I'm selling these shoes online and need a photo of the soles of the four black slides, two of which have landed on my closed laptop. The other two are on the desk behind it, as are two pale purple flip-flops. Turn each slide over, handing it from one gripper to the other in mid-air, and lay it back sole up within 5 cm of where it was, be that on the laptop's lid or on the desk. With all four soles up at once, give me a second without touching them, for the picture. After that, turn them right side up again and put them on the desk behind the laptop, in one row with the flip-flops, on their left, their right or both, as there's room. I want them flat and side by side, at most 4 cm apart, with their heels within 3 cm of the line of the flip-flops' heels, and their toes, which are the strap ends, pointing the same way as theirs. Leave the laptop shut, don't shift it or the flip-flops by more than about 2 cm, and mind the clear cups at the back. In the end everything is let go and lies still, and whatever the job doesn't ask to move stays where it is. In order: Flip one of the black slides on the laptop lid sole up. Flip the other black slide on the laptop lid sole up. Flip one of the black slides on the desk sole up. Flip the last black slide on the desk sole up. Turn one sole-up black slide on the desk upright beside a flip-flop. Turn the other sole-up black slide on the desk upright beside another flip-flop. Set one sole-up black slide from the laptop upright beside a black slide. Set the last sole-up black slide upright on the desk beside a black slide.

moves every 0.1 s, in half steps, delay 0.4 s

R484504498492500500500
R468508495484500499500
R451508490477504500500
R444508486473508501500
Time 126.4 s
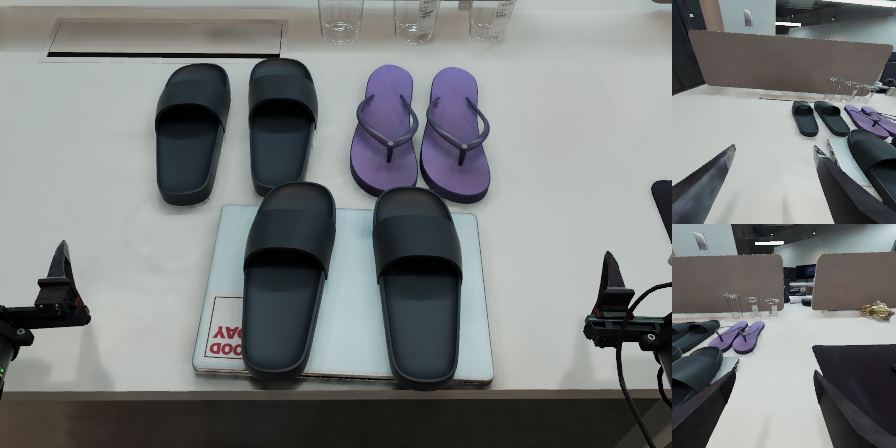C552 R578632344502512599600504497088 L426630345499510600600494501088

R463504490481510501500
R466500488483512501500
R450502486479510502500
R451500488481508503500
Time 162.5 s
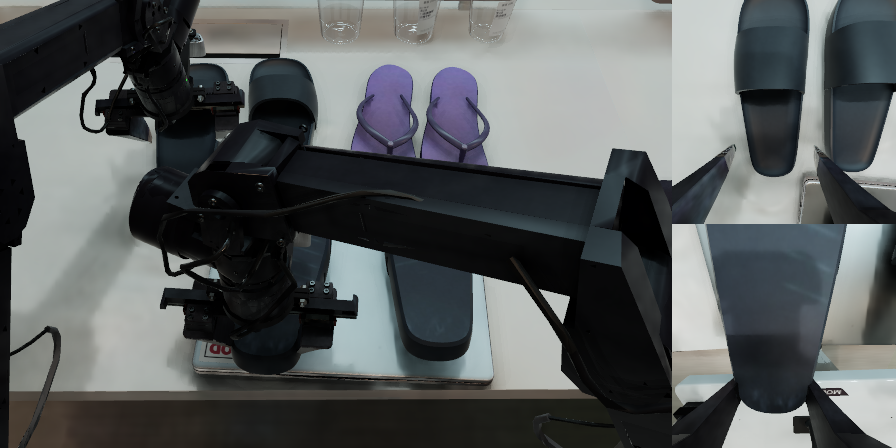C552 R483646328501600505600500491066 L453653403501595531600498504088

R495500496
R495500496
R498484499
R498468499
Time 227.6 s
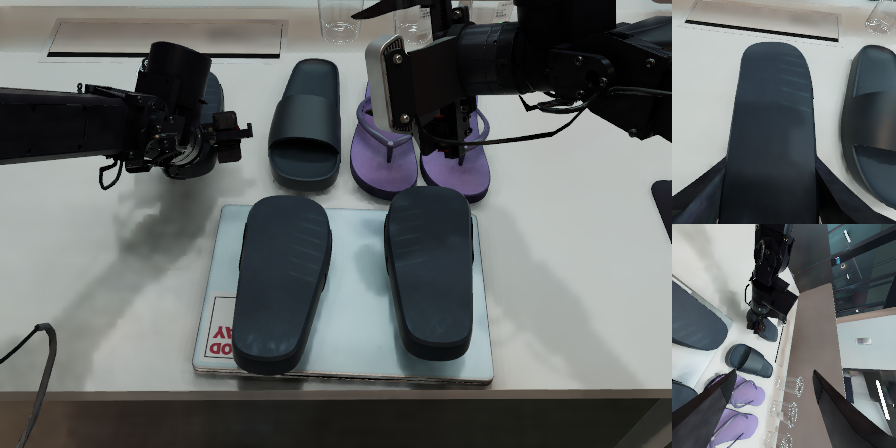C552 R506598375420539545485414549086 L454657405493574567599498513070

R499498502530488496500 L504434493496500491490
R499496502538486496500 L507412491496500484490
R499496502528490497500 L505430497500498485490
R498494501530488496500 L507436490496498478490
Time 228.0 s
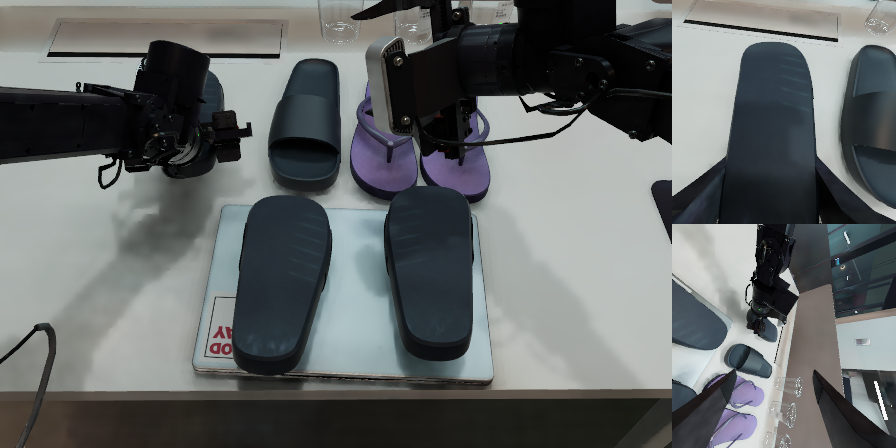C552 R506598375419538545484413546086 L454656404494575566599497512070

R498494501535486495500 L513434477488498470490
R500498500526490495500 L509442482492500477490
R500496500528490496500 L514434481495498474490
R500496500535488495500 L518434472490500468490
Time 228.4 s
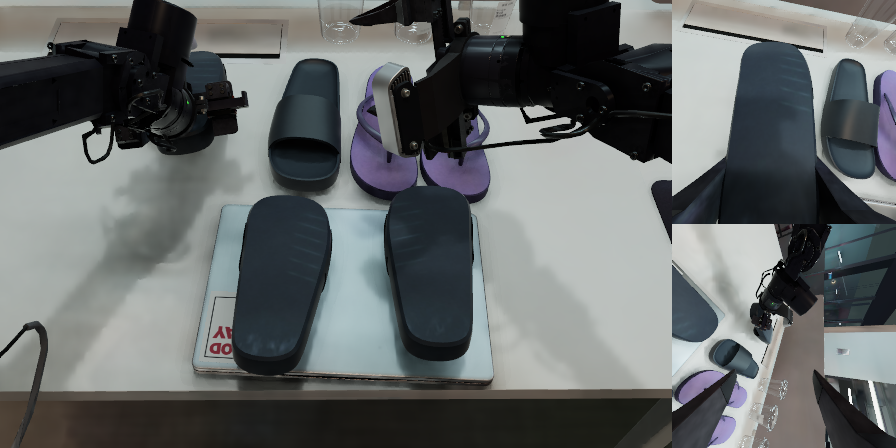C552 R506598375417532545480406529086 L456646403502578562599489511070

R499498502528490497500 L517444476493500475490
R498496501530490496500 L519440476495500474490
R498498501535488495500 L519436468490498468490
R499502502526490495500 L518446474493500473490
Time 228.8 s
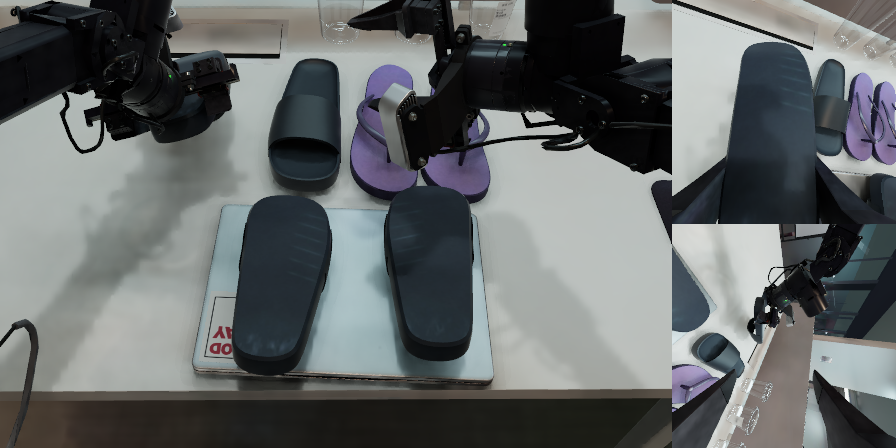C552 R506597374414527544477404514086 L458638399512582557596477513070

R499502502528490496500 L519438476493500473490
R499502502535488495500 L524436467488500468490
R499502502526490495500 L520446472493500473490
R499502502528490496500 L521444471494502471490
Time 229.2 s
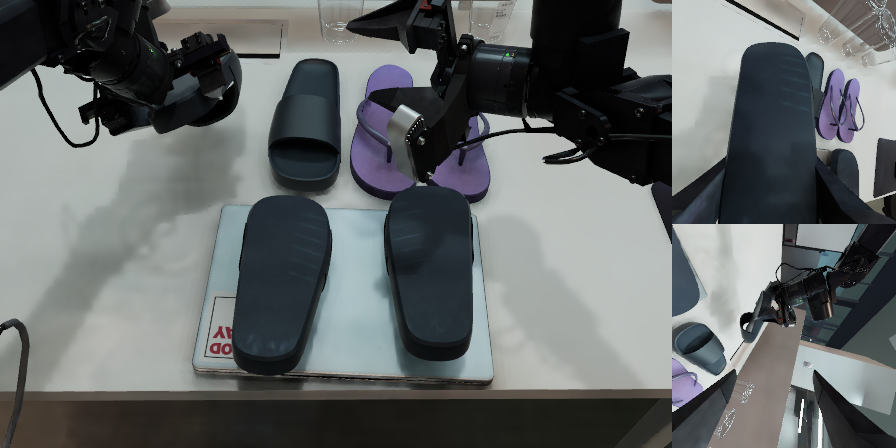C552 R506597374411519542475404491086 L462628393529582549590459516070

R498502501535488495500 L524436465489502466490
R498504501526490497500 L521444471493502473490
R499502502526490495500 L524440467494502471490
R499502502533488495500 L525436461489502466490
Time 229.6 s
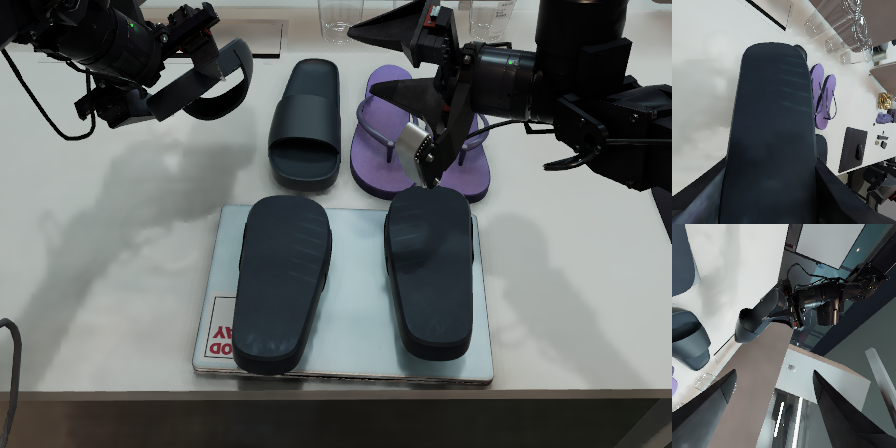C552 R506596374409514539474407473086 L465620388542580543582446519070

R499504502526492495500 L523444469491502473490
R499502502528490496500 L523440469492502471490
R499502502535488495500 L527434462489502466490
R499504502526492497500 L524444467492504471490
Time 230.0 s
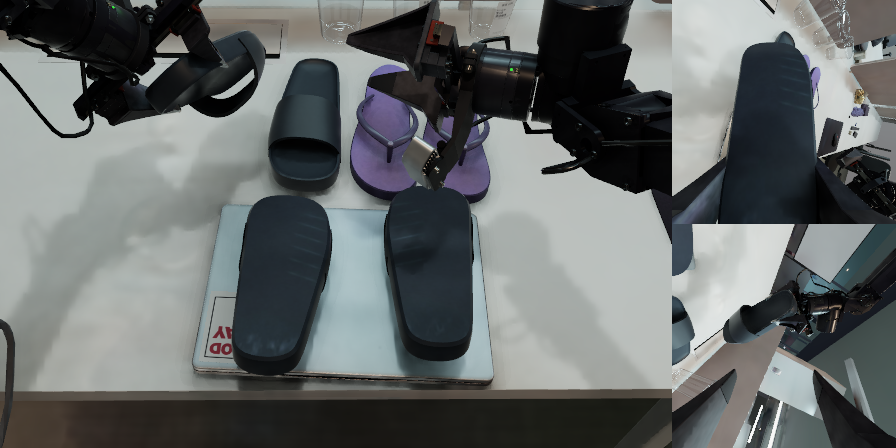C552 R506596374406509534476414456086 L468611382555575538572435524070

R499500502528492497500 L524440467492504469490
R499502502530490496500 L524440465490502468490
R499504502526492495500 L522442465492504471490
R499500502524492496500 L521448469493504473490
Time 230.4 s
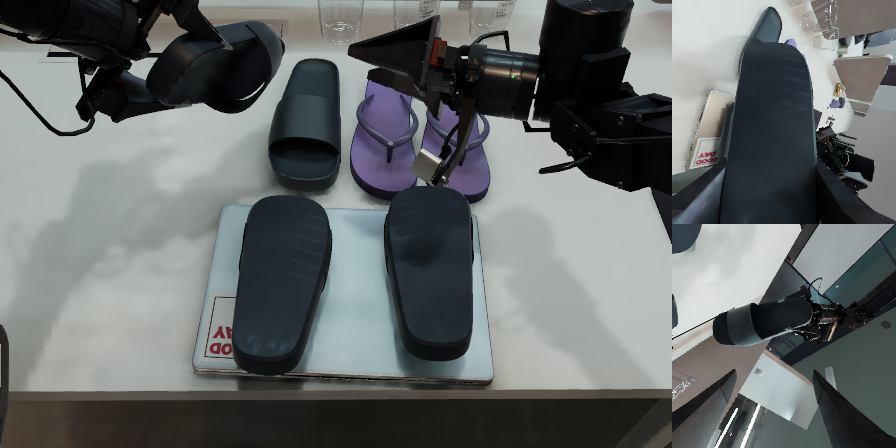C552 R506597374404506528478423440086 L472602377567567532560426530070

R499498504524492496500 L518456474493504475490
R499500504521494498500 L515458475494504477490
R499500504518496497500 L514462479495504480490
R499500504515498498500 L513466483497504482490
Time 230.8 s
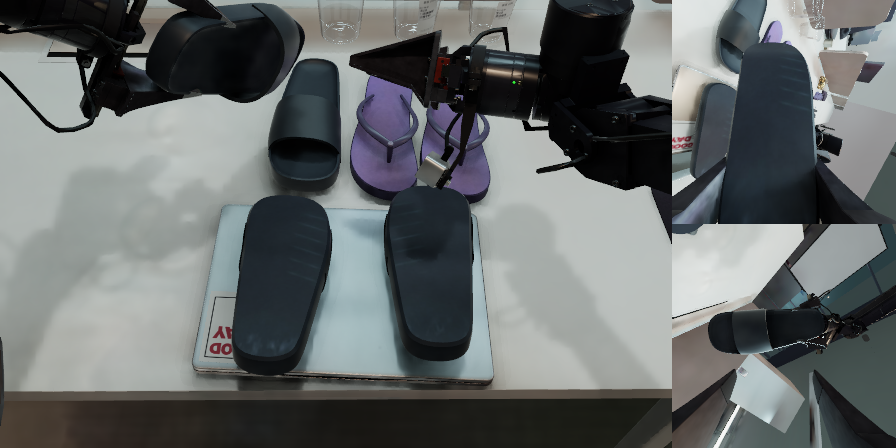C552 R506597373403504523481434428086 L475594372576558529548419535070

R501502504511498499500 L510470486500504485490
R501504504511498499500 L510470486501504484490
R501502504513496497500 L510470486499504481490
R499502504515496498500 L511468484497504481490
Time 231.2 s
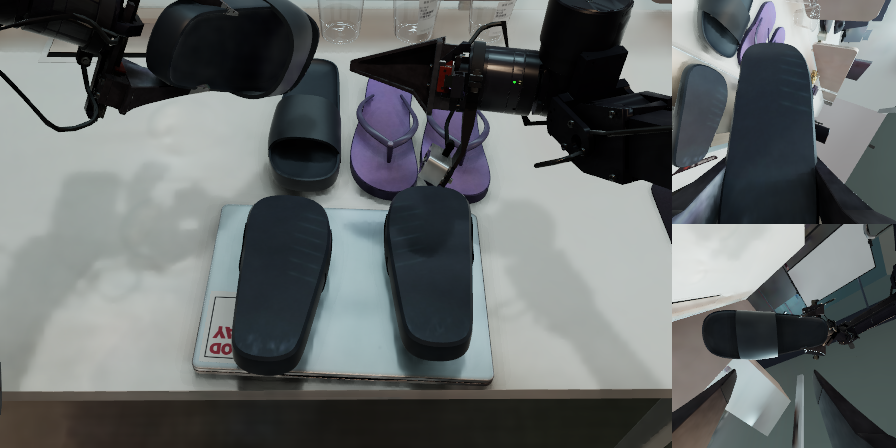C552 R506597373402502519483443420086 L477590369582551526540417539070

R499502504513496497500 L510470486499504481490
R499504504509498498500 L510474488502504486490
R501502504 L507478491503504490490
R500502506 L505482491504504495490
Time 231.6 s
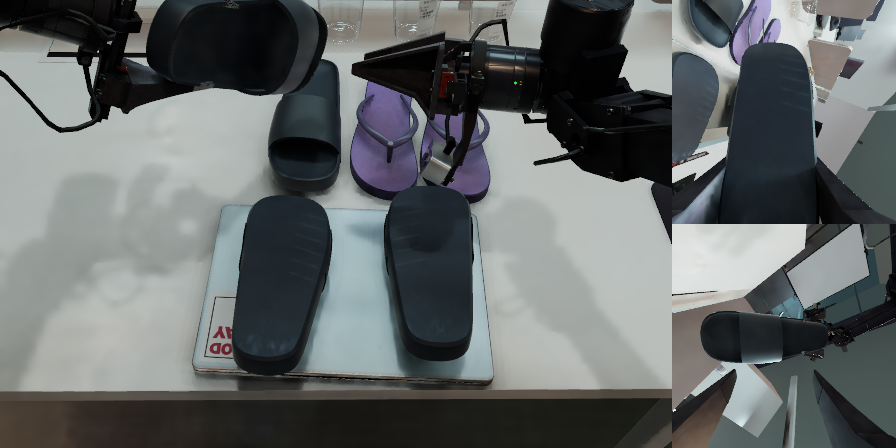C552 R506597373401502517485447416086 L478587368585547525535416541070

R500502506 L505482491504504495490
R499502504 L505482491504504495490
R499504504 L505482491504504495490
L504486493502504494490
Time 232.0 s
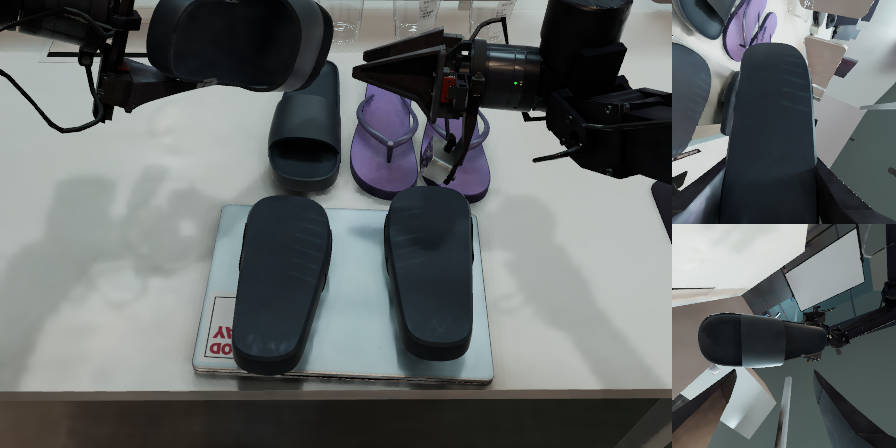C552 R506597373401501514487452413086 L478586368587543524530415543070

L503490497
L502494499
L500496500
hold
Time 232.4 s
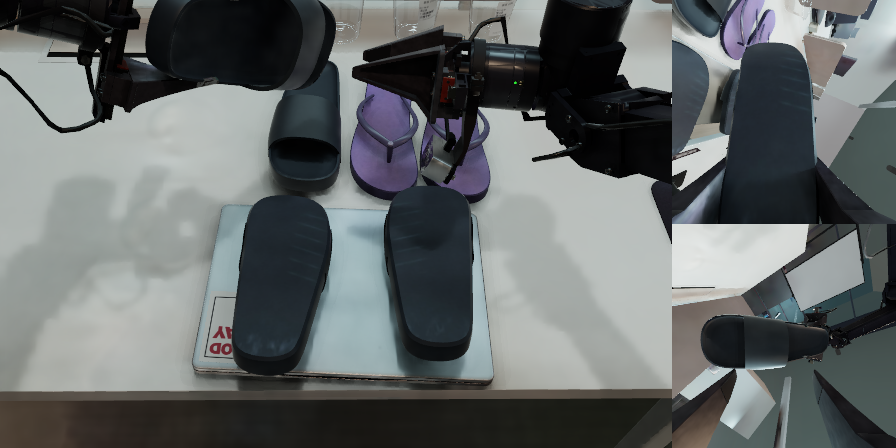C552 R506597373401501514487453413086 L478585367588542524530414542070

hold
hold
hold
R477504516499500502500
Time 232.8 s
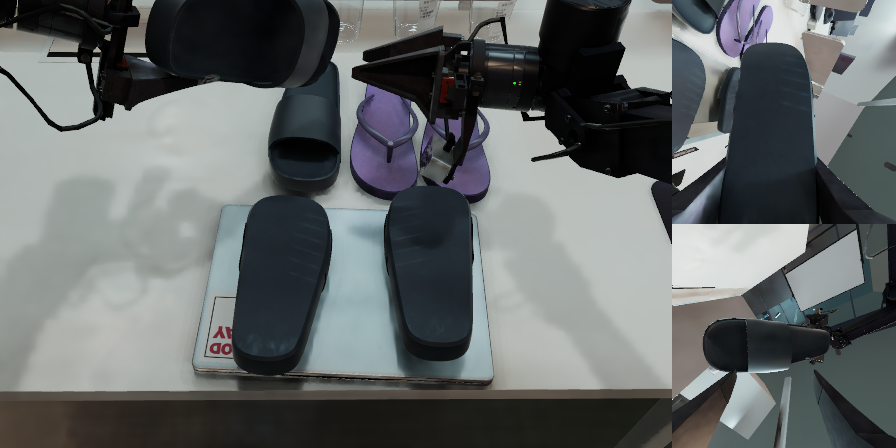C552 R506597373401501514487453413086 L479584366588541523529414542070

R459508528501498504500
R459510528
R464500517501498502500
R466492511
R469492506
R476496506
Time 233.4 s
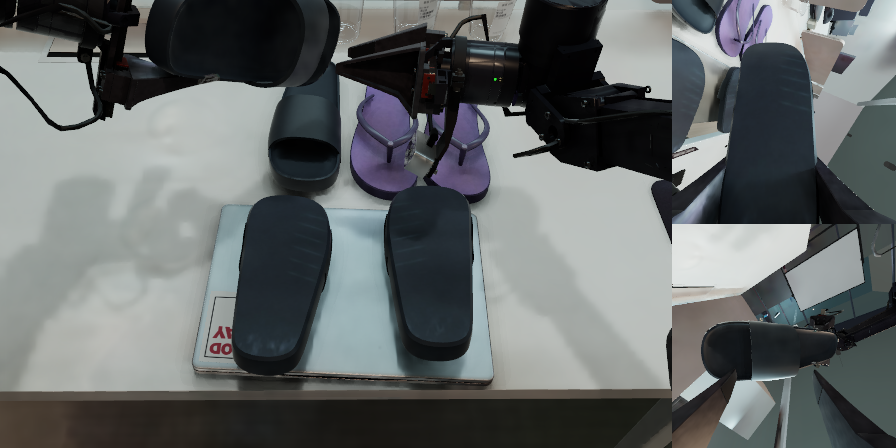C552 R501599377401501514488453413086 L479584366589540523529414542070

R479498507
R482500505
R487502503
R485500502
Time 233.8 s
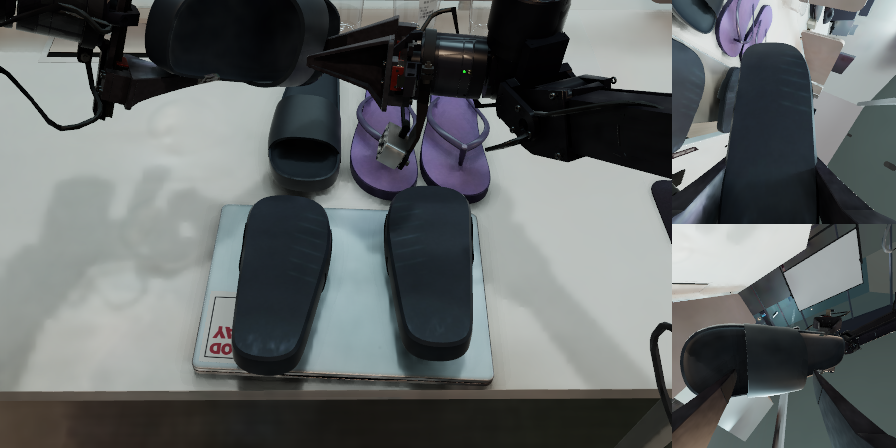C552 R495598379401500513489454412086 L479583366589540523528414542070

R483498501
R484498499 L503500497
R487498496498498501460 L505498495
R491498495498498501460 L505498497
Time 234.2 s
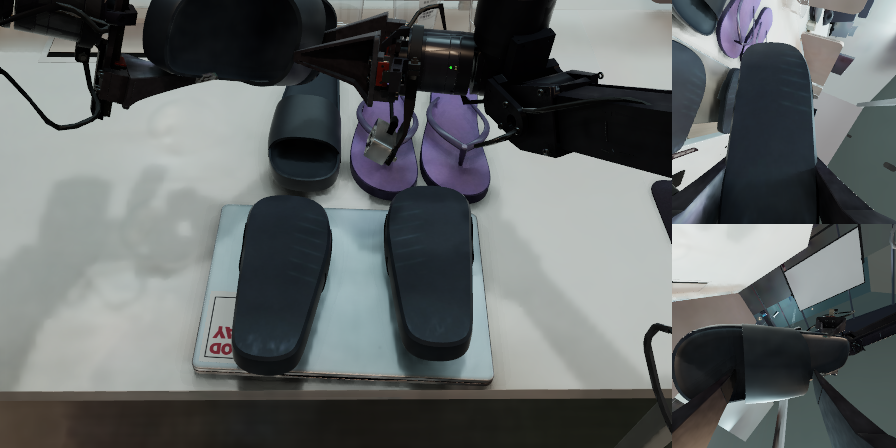C552 R493598380401500513488454412086 L478584367588541524528414542070

R495498496499498502460 L503498497
R496500499498500501460 L503498497
R496500499498500501460 L503498497
R496500499498500499460 L503498497
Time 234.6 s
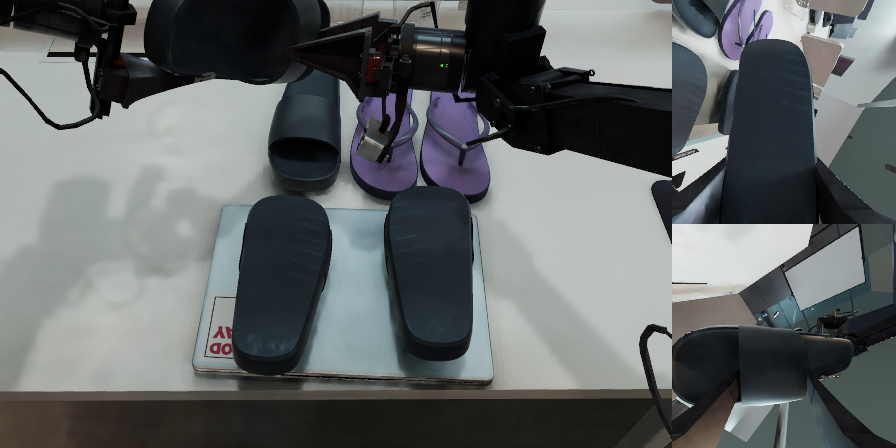C552 R491598380401500513489453412070 L478584367588541525529414542070

L503498497
L503498497
L503498497
L503498497
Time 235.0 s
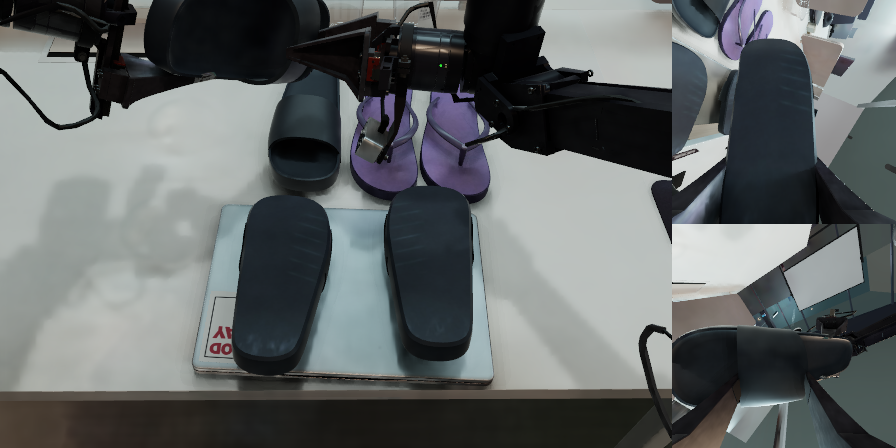C552 R491598380401499513489453412067 L478584367588541524529414542070

L503498497
L503498497
L503498497
L503498497
L503498497501502498518
L503500497501502498518
R504502499 L487498503500502500515
R518500497 L457512521501490511500
R538506498499504502490 L433512525499490510500
R554508494493508502490 L420510525499490510500
R559506498484514504490 L438512520509494511500
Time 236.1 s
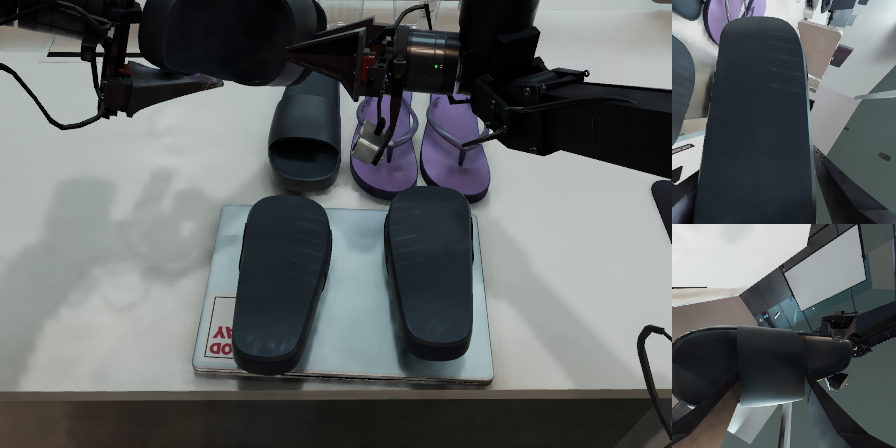C552 R490598380401500513488451414067 L480581365591536519527412540086

R559504504478520504490 L466520511515500513500
R557502512476526506490 L481522509525506515500
R558504516474526505490 L480524513533506516500
R559508521474526505490 L480526513537506517500
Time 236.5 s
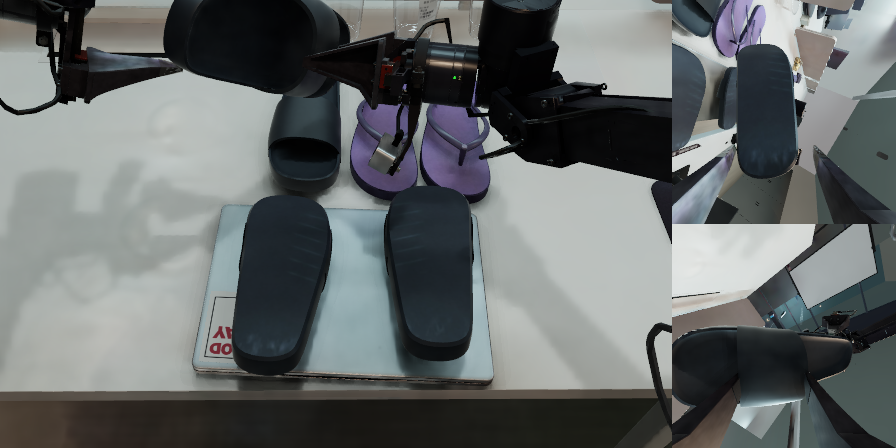C552 R496602381402503520482444419067 L470579367591536522526411538087

R559510521472526504490 L482526514537506517500
R557510518472526504490 L486524513539508517500
R555510518472526503490 L488524513539508517500
R555512520472526503490 L490524512541506518500
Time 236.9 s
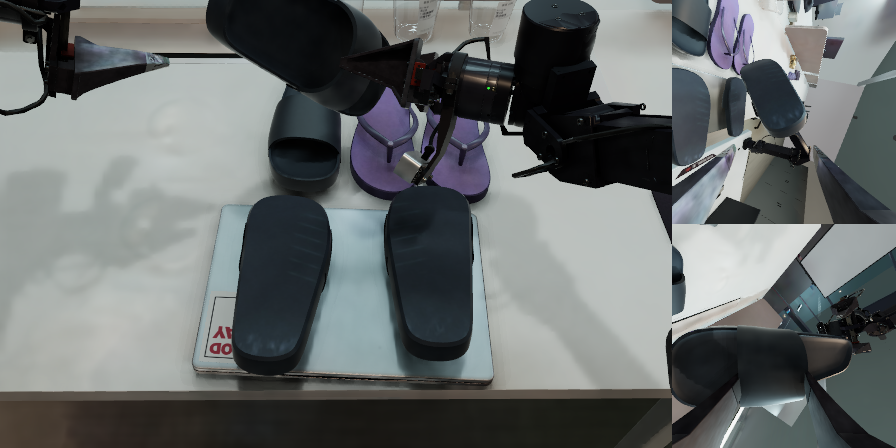C552 R504605382405506532473432432067 L469579367592534521529407522087

R554514522472526504490 L492524512541506518500
R554514522470526504490 L492522512541506518500
R555514520472526504490 L494524513539506517500
R552512521472526504490 L492524512539504517500
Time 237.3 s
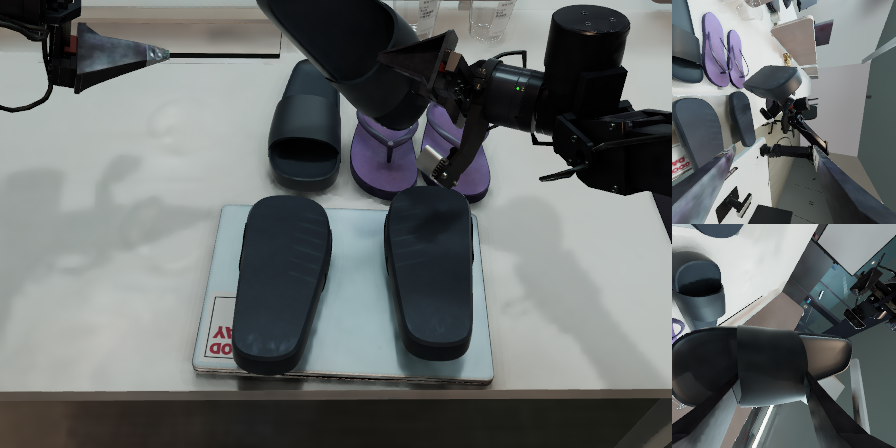C552 R514609387413513547463420454067 L469580368592532521533406495087

R552508523474526505490 L494522513541504516500
R552508523472524504490 L494522513541504516500
R552508523472524504490 L494522515541504516500
R551510525472526504490 L494522515541504516500
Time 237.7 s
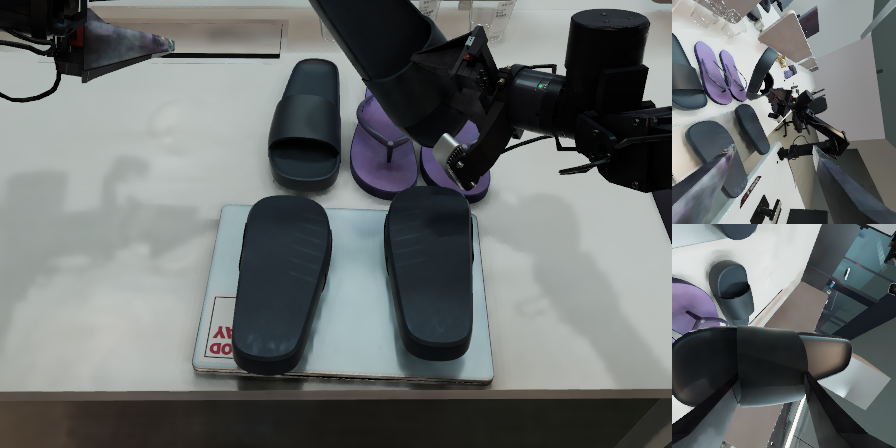C552 R525615391424526560456412483067 L469582368593530522536414464087

R549516524472526504490 L494522513541504516500
R549520524472526504490 L494522513541504518500
R549518524472524504490 L494522515541502518500
R549518524472524504490 L494522515541502516500
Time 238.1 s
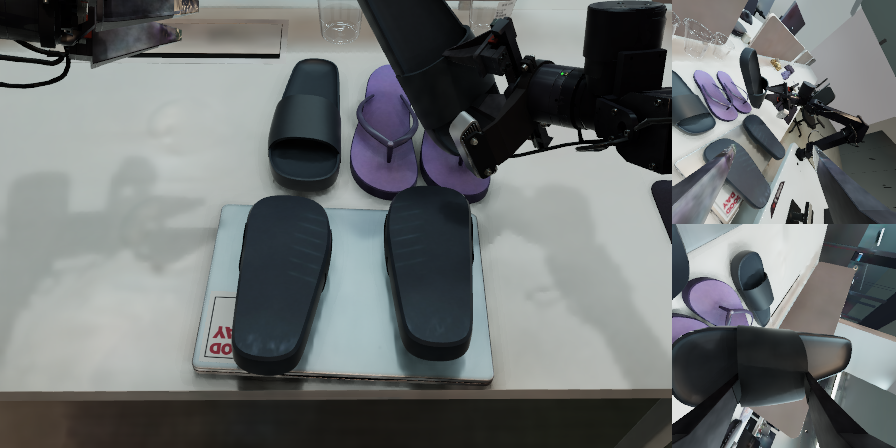C552 R534619396435538566457410509067 L471583368594527522535428439087

R550518522472526504490 L496522515541502516500
R548520522469526506490 L496520515541502516500
R547520524469526506490 L496520515541502516500
R547522524469526506490 L494520515541500516500
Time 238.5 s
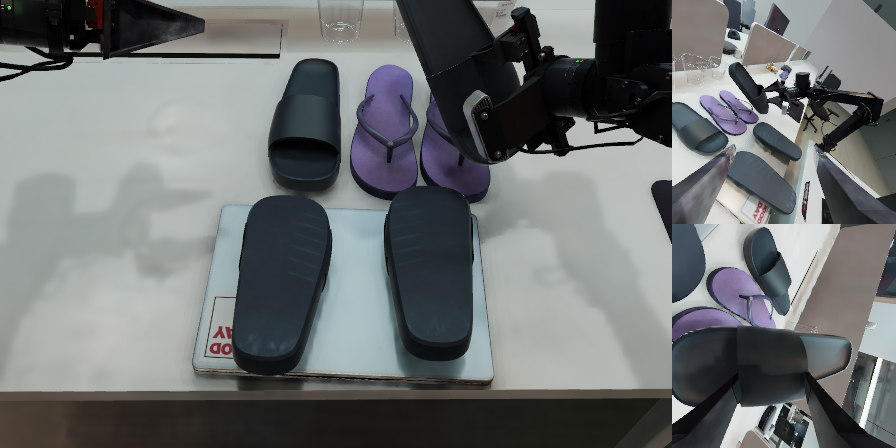C552 R543624400447552567461415535067 L472584368594525522532449420087

R546524521472526504490 L494522515539500515500
R546526521471526506490 L495520517541500516500
R546526521469526506490 L495522517542500514500
R544528521469526506490 L495522517542500514500
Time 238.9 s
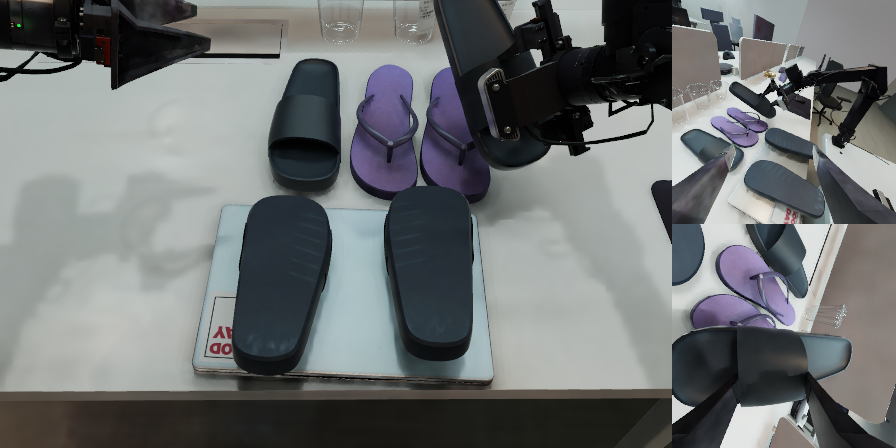C552 R552629405458565563470424558067 L473586368595523521527474407087

R543530518469526506490 L495520517542498514500
R539534517469526506490 L495518517542498514500
R537536515469528506490 L495518519542498514500
R530542511474524505490 L495520519542498514500
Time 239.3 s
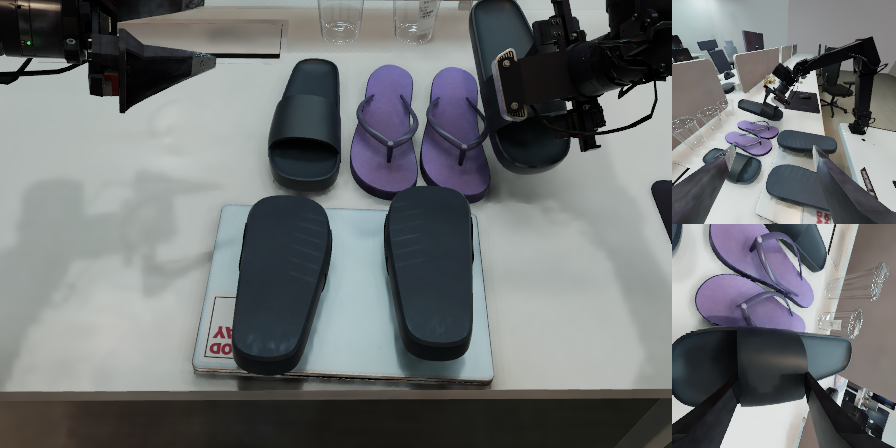C552 R561635410468577556483438576067 L474587368596520520521501402087

R525546507477520506490 L497520518540496513500
R513548504488510505490 L497518518540496513500
R506542500496504505490 L495516519535494514500
R503528503 L492518521526492511500
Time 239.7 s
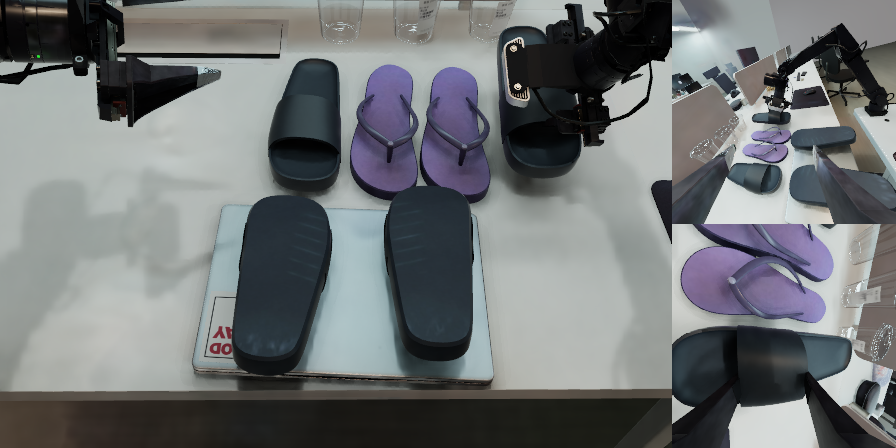C552 R567643414477587544498454589067 L475588369596518520514529405087

R502510507 L492520521528494512500
R500498506 L495520519534494512500
R501494504 L496522520540496513500
R501496504 L496522522540494513500
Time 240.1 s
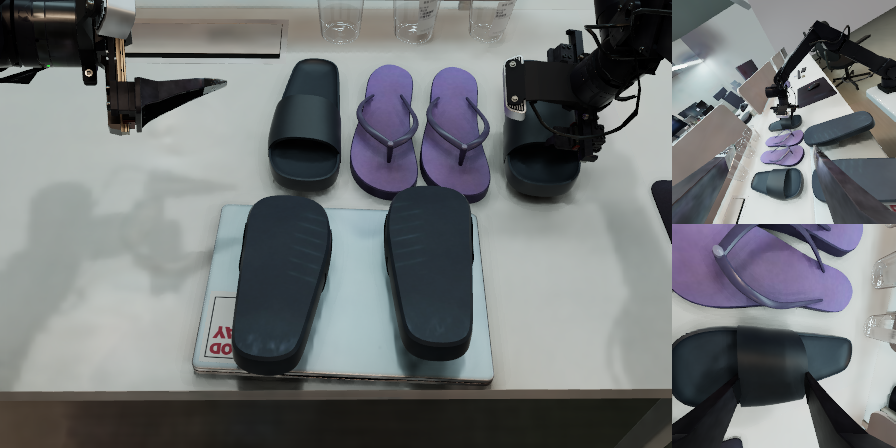C552 R570652413479590537504463593067 L476588369597517519508550414087

R501496502 L496518522542494512500
R499494502 L496520522540494511500
R499502502 L496518522540494511500
R499508502 L494518521537494510500
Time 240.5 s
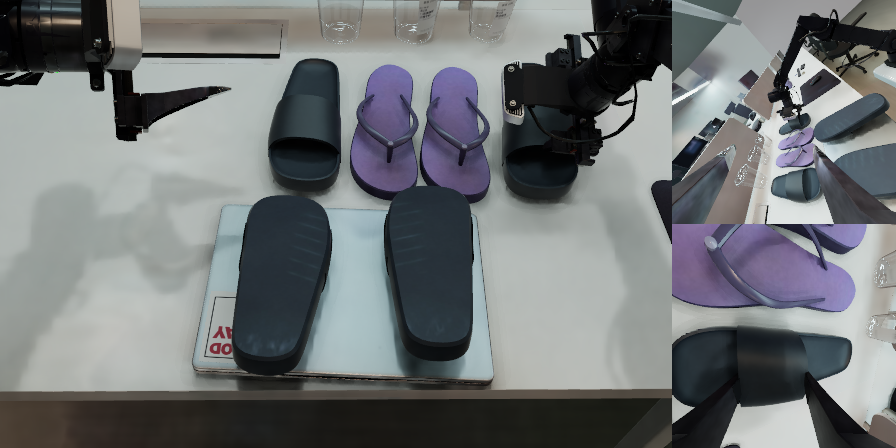C552 R570654414479590538505462592067 L477589370597515518502571430087

R499510502 L494518521524490509500
R501512502 L494518521526490510500
R502516501 L495520524532492511500
R502516501 L495520524538492511500
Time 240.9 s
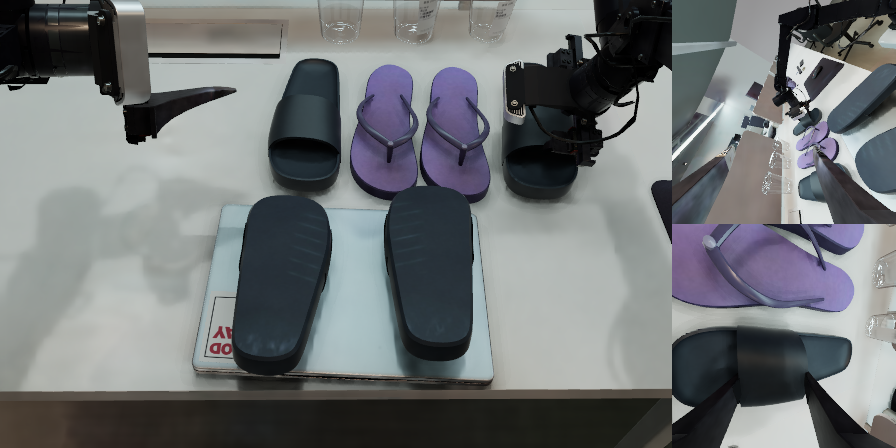C552 R570654414477589539505462592067 L479589370598513517497588452087

R502516501 L497522524540492511500
R502514501499500498521 L497522526541492510500
R502514501499500498521 L497520526539490509500
R501514498499500498518 L495518526523488508500
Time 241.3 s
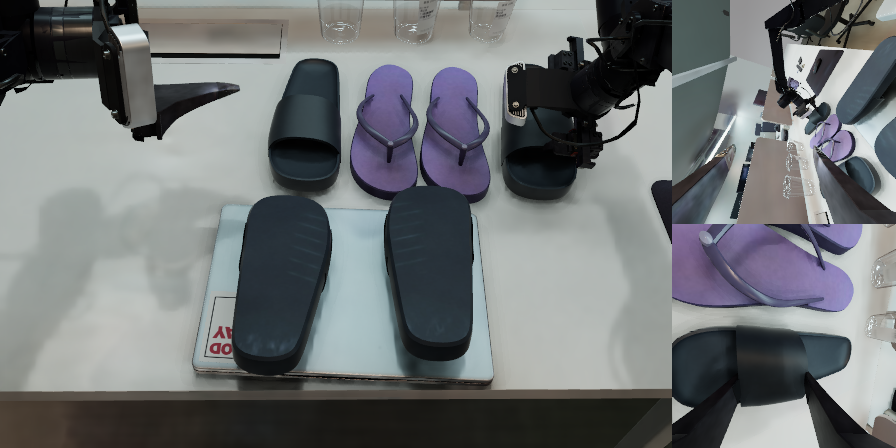C552 R570655414476589539506461592067 L479589370598512517494595469087

R501516488495500496500 L493516525509486507500
R501518488492500498500 L489518526498484506500
R501514488492500498500 L489518526495484505500
R501514488492500498500 L489518526495484505500
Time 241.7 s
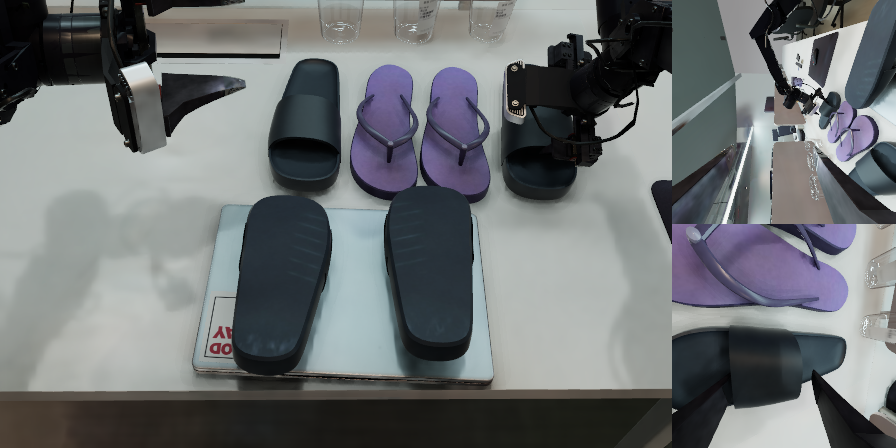C552 R570655416477588542506458591085 L481590371598509516491600499087

R501512488494500498500 L489516526495484505500
R501512490 L492516523495486505500
R500510492 L494512515495490503500
R501510490 L496508507498494501500
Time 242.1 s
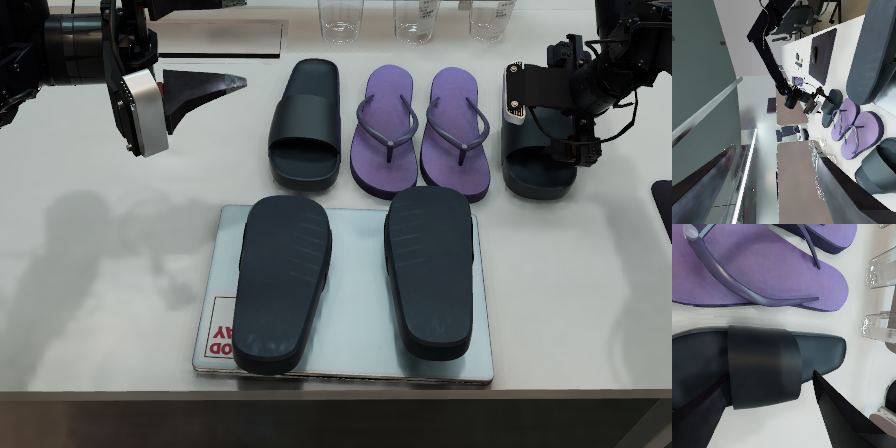C552 R570655416477588542506458591086 L481590371598509516490599503087

R501510490 L499502504
R501510490
R500508492
R501512488492498500500 L501498502516502501500
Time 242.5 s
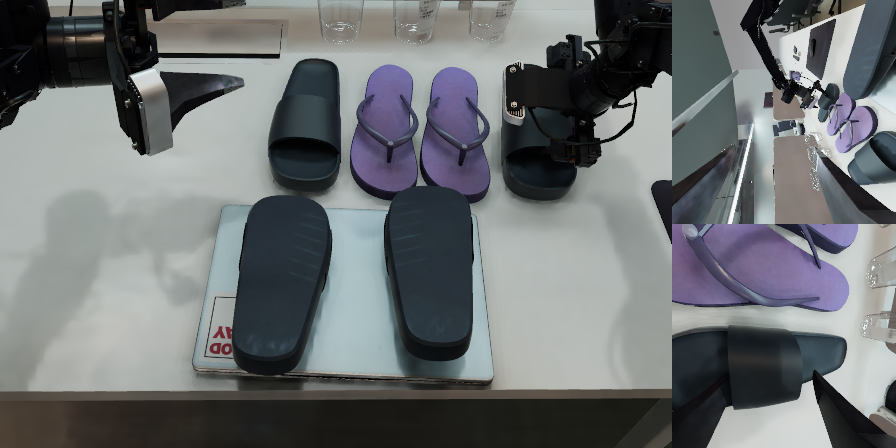C552 R570655416477588542505458591086 L480592373597512521488599500087

R504514485490498499500 L504500501532506503500
R504502480490498499500 L506504502542508506500
R505488474492500500500 L509504498544508506500
R509468469494500500500 L509504498546508507500
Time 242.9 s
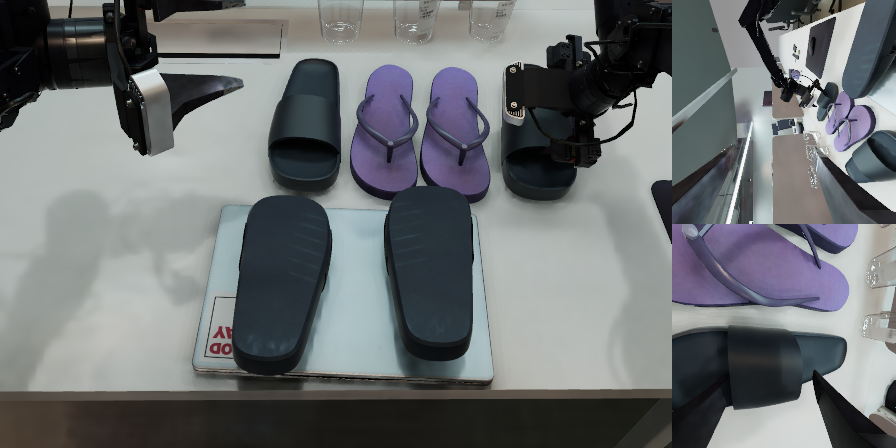C552 R570655416477588542505458591086 L480592374597512522488599501087

R509446467 L509502496548508505500
R495434467501506502500 L509504496543508504500
R479428465509512507500 L509502496538506505500
R473434470510516507500 L507500498532506505500
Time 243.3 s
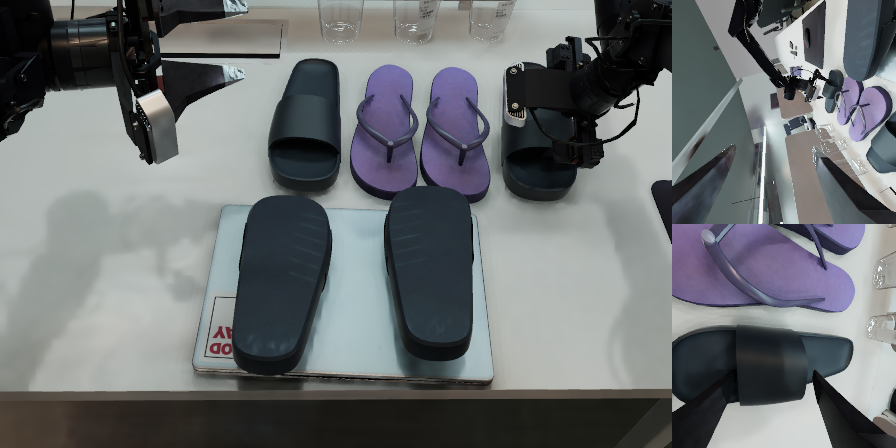C552 R570655413477590538504462593086 L480593375597510522485596524087

R460444472512520510500 L507502498532506505500
R456450473513526512500 L507504498532506503500
R453454474513528514500 L507500496532506503500
R453454476513528514500 L507502498532506503500
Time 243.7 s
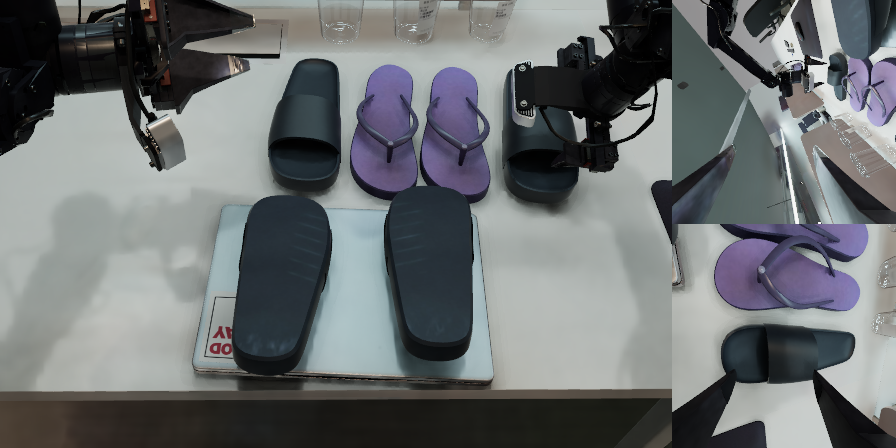C552 R569647403478591534508467594087 L482593375598508521483587547087

R449456473513530514500 L509502498534506503500
R451458474513528514500 L507504498532504503500
R449458473514530516500 L507502496532504503500
R447460473514532516500 L507502498532504503500
